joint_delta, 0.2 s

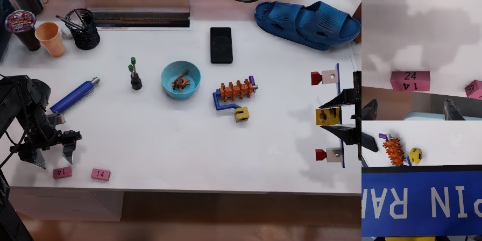R joints -16 90 91 -73 -38 67, 353 -275 230, 36 53 -77, -87 -10 -48, 34. L joints 9 114 84 -79 1 -5, 288 354 50, -32 -9 -94, 26 -96 0, 62. Camera 17 -3 843, 46 5 -89, 5 -100 -3

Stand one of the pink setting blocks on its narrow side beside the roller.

R500500500500500500489 L500499499494499501501
